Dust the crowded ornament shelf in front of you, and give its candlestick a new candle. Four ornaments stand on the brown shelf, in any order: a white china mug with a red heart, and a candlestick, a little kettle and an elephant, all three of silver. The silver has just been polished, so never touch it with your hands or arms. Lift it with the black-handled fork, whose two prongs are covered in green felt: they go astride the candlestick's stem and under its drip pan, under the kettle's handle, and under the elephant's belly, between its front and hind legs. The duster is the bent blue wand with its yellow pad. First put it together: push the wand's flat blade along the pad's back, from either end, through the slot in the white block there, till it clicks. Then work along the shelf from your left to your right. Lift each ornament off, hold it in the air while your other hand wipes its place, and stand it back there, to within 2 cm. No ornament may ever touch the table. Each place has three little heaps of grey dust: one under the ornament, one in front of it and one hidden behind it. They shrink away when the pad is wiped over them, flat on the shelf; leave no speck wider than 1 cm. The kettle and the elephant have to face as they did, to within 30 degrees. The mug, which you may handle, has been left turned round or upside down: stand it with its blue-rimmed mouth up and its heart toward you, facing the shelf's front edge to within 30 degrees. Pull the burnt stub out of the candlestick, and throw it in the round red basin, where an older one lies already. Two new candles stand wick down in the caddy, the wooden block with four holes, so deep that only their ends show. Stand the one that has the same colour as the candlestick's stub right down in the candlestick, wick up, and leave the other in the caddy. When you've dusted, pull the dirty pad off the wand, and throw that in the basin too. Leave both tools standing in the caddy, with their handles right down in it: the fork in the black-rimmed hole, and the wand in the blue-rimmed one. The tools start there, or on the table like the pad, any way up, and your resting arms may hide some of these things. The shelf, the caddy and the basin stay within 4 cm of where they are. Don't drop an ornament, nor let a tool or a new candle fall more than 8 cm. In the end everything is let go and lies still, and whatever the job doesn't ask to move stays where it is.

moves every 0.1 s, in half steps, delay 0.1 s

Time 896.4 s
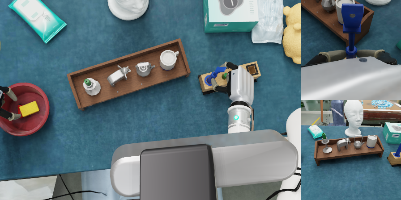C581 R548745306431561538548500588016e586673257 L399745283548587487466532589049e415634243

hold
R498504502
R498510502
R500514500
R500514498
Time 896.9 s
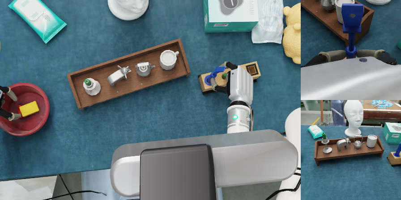C581 R548746306431561538548500588016e586673257 L399745283548587487466532589049e415634243

R500510498
R500512498
R500514498
R500512498
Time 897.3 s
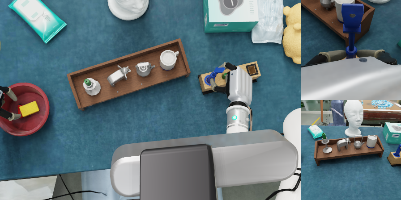C581 R548748306431561538548500588016e585675257 L399745283548587487466532589049e415634243

R500512498
R500514498
R500514498
R500514498
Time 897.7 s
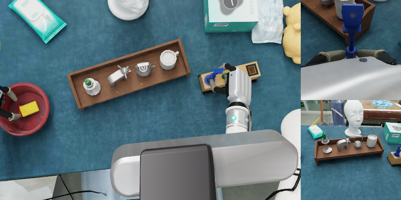C581 R548750306431561538548500588016e585677256 L399745283548587487466532589049e415634243

R500514496
R500514496
R500514498
R500516498
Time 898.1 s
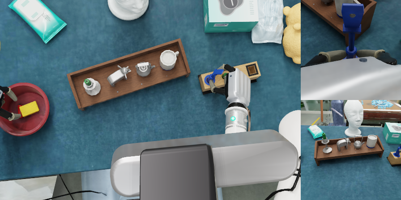C581 R548753306431561538548499588016e584679256 L399745283548587487466532589050e415634243

R500514498
R500514496
R500514496
R500514498
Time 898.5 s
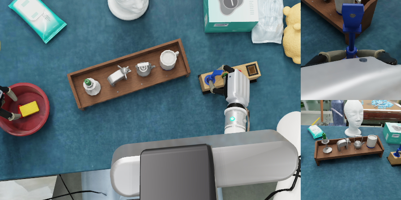C581 R548755306431561538548499588016e584680255 L399745283548587487466532589050e415634243

R500510498
R500504496
R500500500
hold
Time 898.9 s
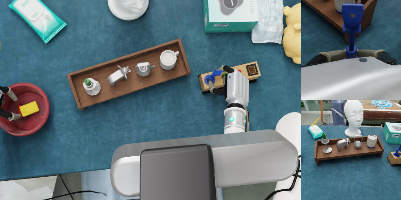C581 R548756306431561538548499588016e584681255 L399745283548587487466532589050e415634243

hold
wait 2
R500500500500500500528 L527492513504508498496
R500500500500500500528 L552484527510516497500
R500500500500500500518 L559482534512518497500
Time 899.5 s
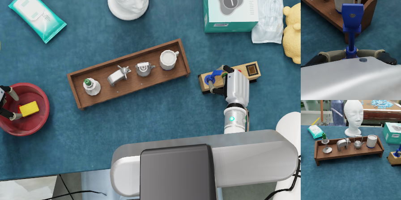C581 R548756306431561538548500588031e584681255 L403744285547587487471529591050e416633243

R500500500502500500505 L559482530510518497500
L564482528511518495500
L560482528513518495500
R519486490 L560480526512518497495
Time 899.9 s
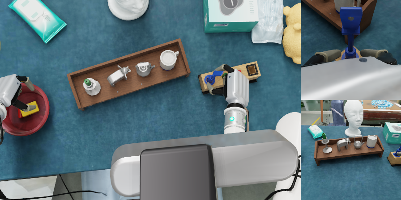C581 R548755306431561538548499588033e584680255 L413740290548587488482523596050e418633244

R536470479500498498500 L566478524510518497495
R544464480 L564480524511516495500
R529476491499492492500 L562480520511516495500
R520488500497484488500 L565478516510518497500
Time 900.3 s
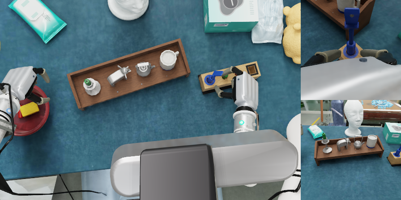C581 R555750303431563536546499589033e589675255 L426736295548587489495516599047e420632244

R512494505497482486500 L565478516510518497500
R510496505497482486500 L565478514513518495500
R507498507497482486500 L567476512513520495500
R509498507499484486500 L563476510511518495500
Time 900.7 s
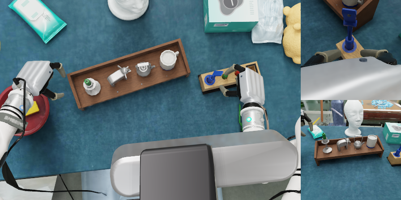C581 R557750304434571526534497594033e590668256 L439731298548587489509507599047e423631245

R507498509499484486500 L559478510510516497500
R505498509499484486500 L556480507508514497500
R505496509499486488500 L552480507508512497500
R506498505499488492500 L540484506508512499500
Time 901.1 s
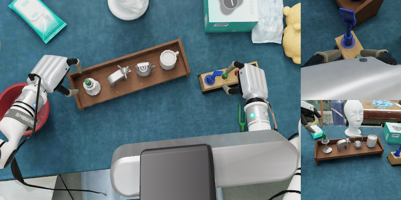C581 R558749305438576519524495597033e590663257 L449728299549587490518502598047e425630246

R504498504501492494500 L526492502504508498500
R507498507499486488500 L512496501
R509498511498478482500 L504498502
R515496513498474478500
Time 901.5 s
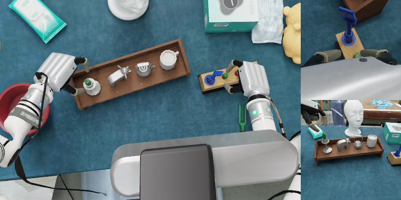C581 R559749306443582511513495599033e589658258 L453726299549587489522499598047e426630246

R513498511496474478500
R507498507497484486500
R505498509499484488500
R509500509498480484500
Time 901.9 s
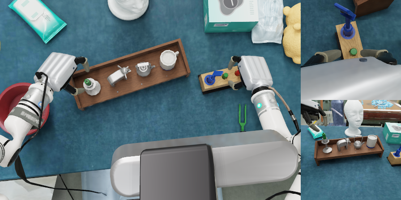C581 R561749307452588502498497600033e588652259 L453726300549587490522499597047e426630246

R509498509499484486500
R507498509499484486500
R509500507498480482500
R509496509499482486500
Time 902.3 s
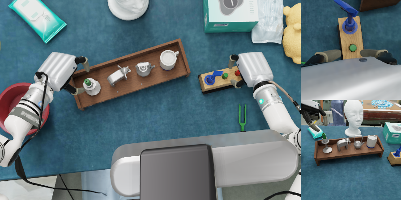C581 R563749309463593495485499599033e587648259 L453726300549587490522499597047e426630246

R504498504499492494500
hold
hold
hold
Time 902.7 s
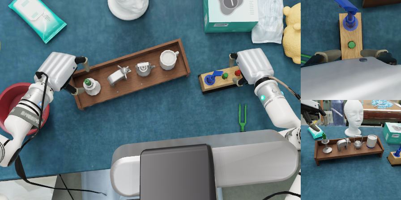C581 R563749310465594494482500598033e586648260 L453726300549587490522499597047e426631246

hold
R490526499 L500530500
R480554498 L500560500500498500500
R478548496500502502500 L498552496
R486530499 L500532498
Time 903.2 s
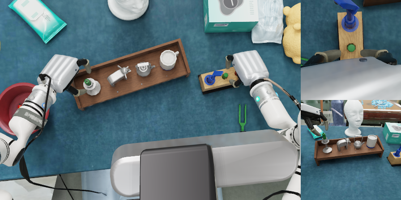C581 R561756309466594493482500598033e585653260 L453734299549587489522500598047e425637248

R490524501 L500524504
R492518497500500500491 L500518500500500500484
R496506500500500500491 L498506500500500500484
hold
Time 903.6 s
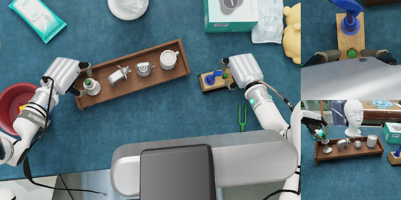C581 R560759309466594494482500598031e584657261 L453737300549587490522499598029e425641249

hold
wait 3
R498500500500500502489 L500500500500500500489
R498500500500500500489 L500500500500500500489
hold
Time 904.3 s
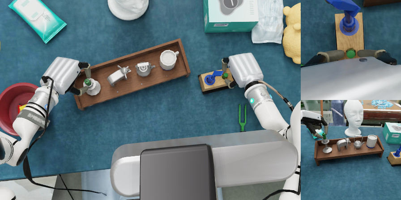C581 R559759309466594494482499598017e584657261 L453737300549587490522499598018e424641249

hold
hold
hold
hold
R500500500500500502485 L500500500500500500485
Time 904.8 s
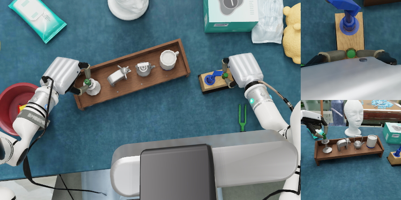C581 R559759309466594494482500598017e584657261 L453737300549587490522499598018e424641249

R500500500500500500485 L500500500500500500485
R502502500500500500492 L500500500500500500491
R500500500500500500492 L500500500500500500491
R500500500500500500492 L500500500500500500491
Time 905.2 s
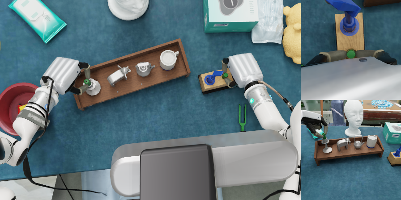C581 R559759309465594494482500598014e584656261 L453737300549587490522499598015e424640249

R502476500 L500474500
R502450500 L500450500
R500436500 L500436502
R502438500 L498438500
R502454500 L498464500
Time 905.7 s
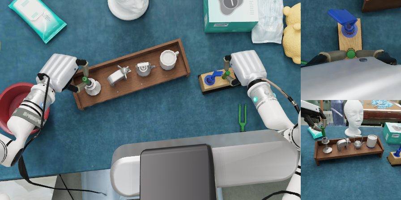C581 R559750309465593494483500598014e584648260 L453728300550586490522499598015e425632247

R502470500 L498488500
R502480498 L500502496
R502482500
R502484500
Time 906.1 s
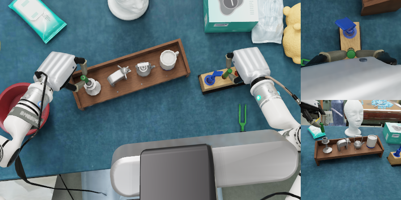C581 R559744309465594494482500598013e584642259 L453725300549586490522499598014e425629245

R502486500
R502486500
R502488500
R504494500
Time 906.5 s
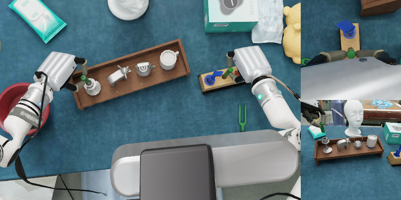C581 R559741309465594494482499598013e584639258 L453725300549586490522499598014e425628245

hold
hold
hold
hold
hold
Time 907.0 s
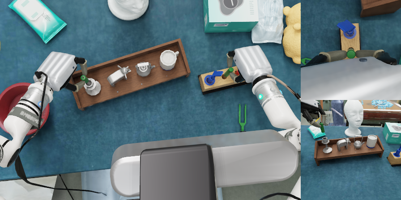C581 R559740309465594494482500598013e584638258 L453725300549586490522499598014e425629245

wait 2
R495488512505494507492 L473510491500498500491
R490476523511486515492 L445520483500496500491
R489472527513486515492 L433524482500494500491
R487472527515484513492 L437520482500494498491
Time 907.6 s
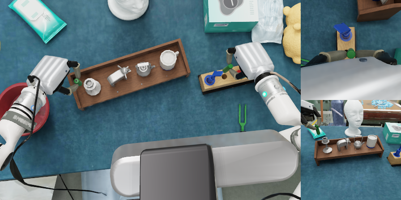C581 R558737313458591496476493597013e587640257 L445728297549587491520499598014e420632244

R483470527515484515492 L435520482
R484474523513484515492 L437522482500496500491
R475476512510484517492 L438522480502496502491
R467474505512484519492 L438522478500496500491
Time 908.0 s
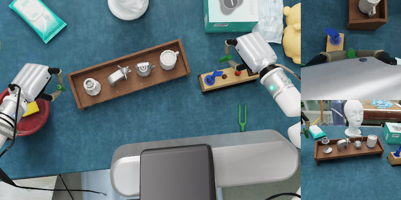C581 R555731317448585499468481593013e591643256 L433732293550587493517499599014e412637242

R466476501510486517492 L438522480500496500491
R455476488508486519492 L439522482500496500491
R442474474506486521492 L440524480500496500491
R441474468506488521492 L438524478500496500491
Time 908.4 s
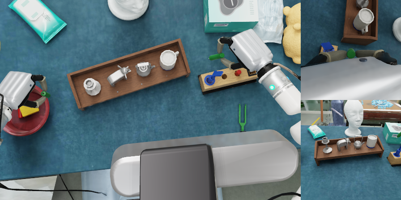C581 R546726315437578498462471588013e592647256 L420736290550586494513499599014e405642239

R441478462504490520492 L440522478500496500491
R442482456500492518492 L442520480500496500491
R440482454500492516492 L440522480
R460488472501496512492 L463514486
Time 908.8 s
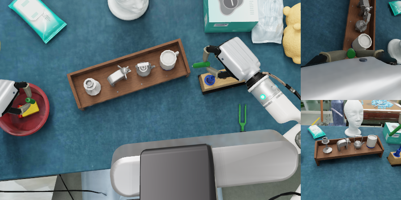C581 R536722308430571496460465585013e592650256 L409740286551586496511499599014e400647235

R460490472499496512492 L469520489500498500491
R451486463499494514492 L467524489500496500491
R438482454498492518492 L455532484
R458488472499496512492 L473520491
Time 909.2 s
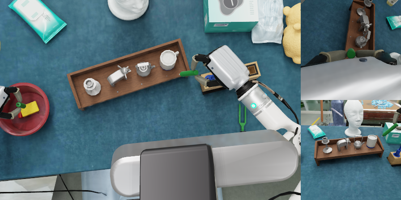C581 R528720301424565493460462584013e592653256 L401744283550587496509499600014e397653233

R458490476498494516492 L490526495
R444486473498492520492e498536502 L500538500
R435484468498490522492 L500544498
R431482481497490528492 L502526500500498498531
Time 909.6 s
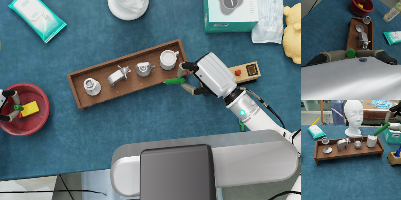C581 R518717296418555489461458582013e591658257 L398750283550587496509499600014e395659231

R428484493497488534492 L502508500502498498531
R454490500500492522492 L502500502502500498519
R459488510500492522492 L502500500500500498506
R450480523495490532492
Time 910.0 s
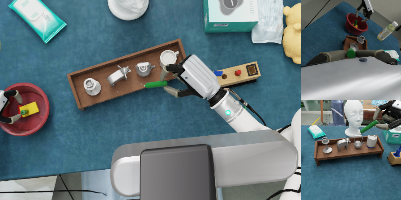C581 R506715295409536481464453581013e586668258 L398752283550586497508499600033e395662230

R438470520495490534492
R438462516495494532492
R457472510496496522492
R459468506494498520492
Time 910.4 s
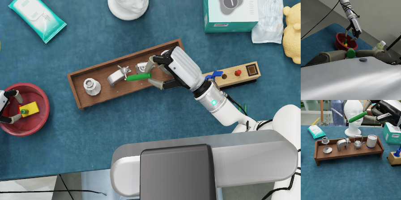C581 R495709298405516474470449581013e579675260 L398752283551586497508499600033e395662230

R453456506492500523492
R453454504492498523492
R454452502490498523492
R452448501490500523492
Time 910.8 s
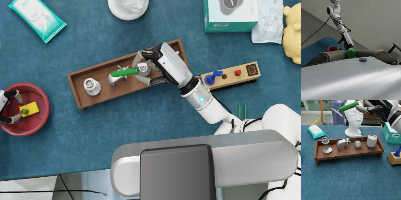C581 R487700300404500474477450584013e574677261 L398752283551586497508499600033e395662230

R454450498490500523492
R470470497493500515492
R476474498493500511492
R476472500493500511492
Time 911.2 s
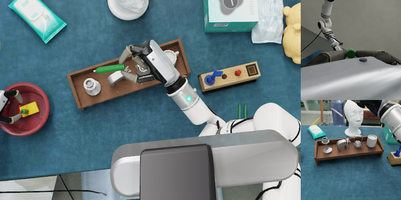C581 R480693300404487474483453586013e570678261 L398752283551586497508499600033e395662230

R474472498495500512492
R480480498495500510492
R484484498497500508492
R486486499497500506492
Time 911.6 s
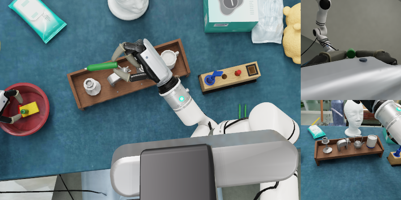C581 R476688300405481475486454588013e567679262 L398752283551586497508499600033e395662230

R488488499497500506492
R488488499497500506492
R488488499497500506492
R490488499497500506492
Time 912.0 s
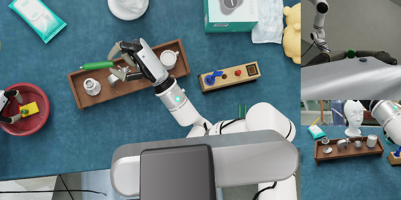C581 R475686300406477475487455588013e566679262 L398752283551586497508499600033e395662230

R492492499
R496496500
hold
hold
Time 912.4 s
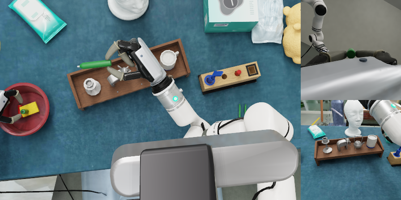C581 R474685300406476475488455589013e565679262 L398752283551586497508499600034e395663230

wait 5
L504512498
L508526497
L511532495
L509532495
L502518518
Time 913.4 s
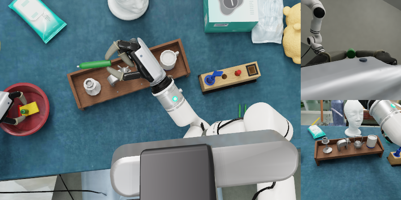C581 R474685300406475475488455589013e565679262 L400758282551586497508499600034e395666230

L496506540
L497460534
L499424512
L498406504
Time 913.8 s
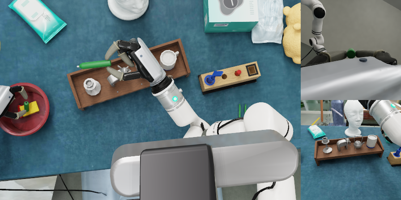C581 R474685300406475475488455589013e565679262 L400754287551586497508499600034e396664231

L498408500
L498444500
L498480500
L500502496
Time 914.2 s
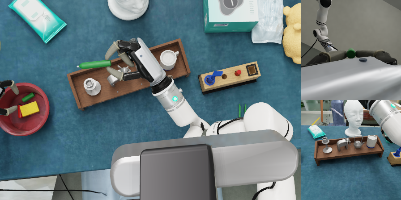C581 R474685300406475475488455589013e565679262 L400740287551586497508498600034e397650232

hold
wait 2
L526474504503500486500
L553446511509502471500
L567432516513502465500
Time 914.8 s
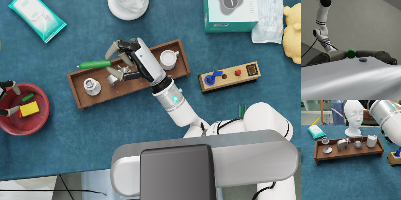C581 R474685300406475475488455589013e565679262 L405735288559580499508496600034e396649232

L565434514513502465500
L565434512512500463500
L565434514512500463500
L565434514512500463500
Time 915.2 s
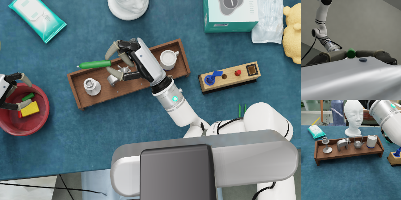C581 R474685300406475475488455589013e565679262 L419722291578562505506486599034e396648231

L565434514514502463500
L567434514514502463500
L567434512512500463500
L567434512512500463500
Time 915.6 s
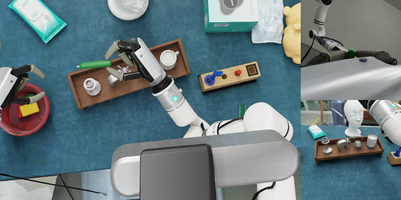C581 R474685300406475475488455589013e565679262 L432708293591540509501476597034e396649232

L567432514512500463500
L567432514512502461500
L567432514512502461500
L567434514512500463500
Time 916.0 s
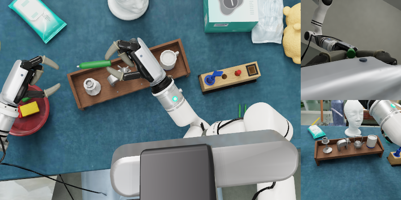C581 R474685300406475475488455589013e565679262 L445695296599514510495469595034e398651234

L567434512512500463500
L542460506506502476500
L514486501503500492500
hold
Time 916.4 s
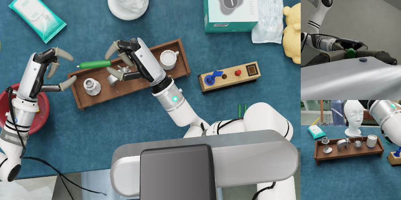C581 R474685300406475475488455589013e565679262 L454687298599498510490465593034e400654236

hold
hold
hold
L516500504498500498500
L528498505
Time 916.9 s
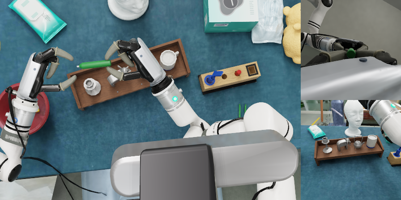C581 R474685300406475475488455589013e565679262 L454687298599497511489466593034e400655237

L532498505498504496500
L526498504
L520500504
L514498501
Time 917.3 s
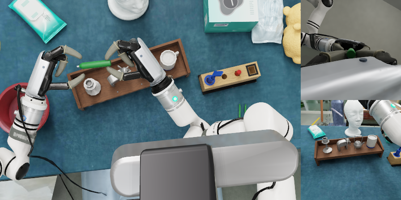C581 R474685300406475475488455589013e565679262 L460686299599495509490466594034e402655238

L512500501
L514500501
L516500502
L516498502
